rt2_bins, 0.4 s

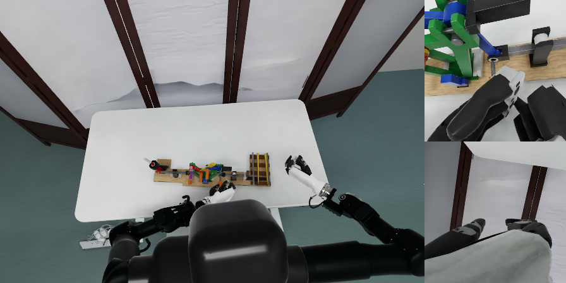R 391 -347 219, 94 -18 -29, 13 97 -18, 26, tips -18 139 186, -14 181 189, -25 143 149, -46 148 144, -68 151 138. L 344 -45 50, 63 12 -77, -14 -95 -26, 11, tips 45 123 189, 46 177 195, 49 130 149, 69 135 140, 89 138 130. Camera -7 12 1143, 47 -3 -88, -7 -100 0

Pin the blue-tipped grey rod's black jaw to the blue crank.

0 128 128 128 128 128 128 181 128 128 128 128 128 128 128 128 128 128 128 128 128 128 128 134 127 128 128 128 128 255 128 128 128 128 128 128 128 128 128 128 128 128 128 128 128
